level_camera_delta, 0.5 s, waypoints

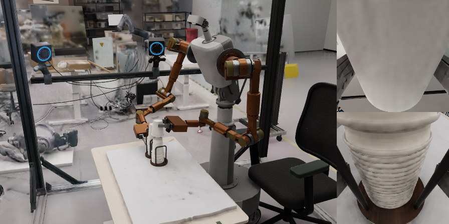R -109 875 1848, 32 37 -87, -94 0 -35, 70. L -56 700 1722, -93 -14 -34, 34 1 -94, 58. Camera 976, 0 34 94, 100 0 0

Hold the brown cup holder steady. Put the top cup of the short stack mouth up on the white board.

R497497506501501501514 L533499514470509488497
